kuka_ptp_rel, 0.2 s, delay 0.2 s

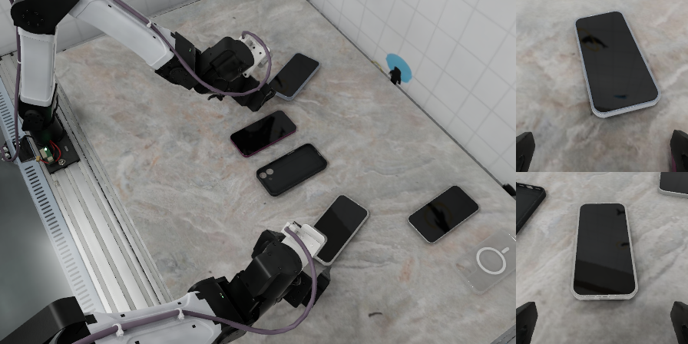R joints 4 64 14 15 -12 -6, 305 -256 70, 80 24 -55, 29 -96 0, 91. L joints -30 112 63 3 -31 -24, 463 149 59, 77 16 -61, 17 -98 -4, 91. Camera 69 -465 832, 29 45 -85, 84 -54 0

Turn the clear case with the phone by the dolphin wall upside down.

R: GRIP(92.0)
L: PTP_REL {A1 -0.01, A2 1.11, A3 0.29, A4 0.69, A5 -0.34, A6 -0.11}
L: GRIP(92.3)
